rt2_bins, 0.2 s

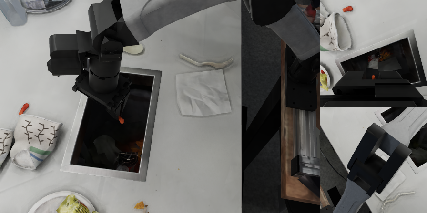R 422 211 37, 20 9 -98, -31 -94 -14, 6. Camera 273 495 650, 8 -46 -88, -98 -18 0

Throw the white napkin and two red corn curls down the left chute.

0 128 128 128 128 128 128 240
